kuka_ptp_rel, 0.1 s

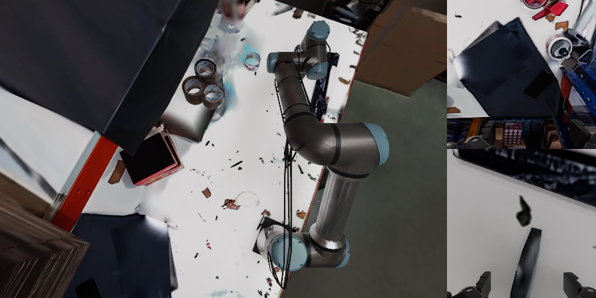R joints -156 -138 -66 -59 89 -92, 192 -975 51, 3 -12 -99, -43 89 -12, 88. L joints 71 -126 111 -103 -81 -16, 379 235 428, 47 0 -88, 1 100 1, 87. Camera 259 -230 1079, 9 -22 -97, -92 -39 0

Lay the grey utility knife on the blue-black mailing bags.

R: PTP_REL {A1 0.18, A2 -0.74, A3 1.72, A4 -2.03, A5 0.11, A6 2.03}
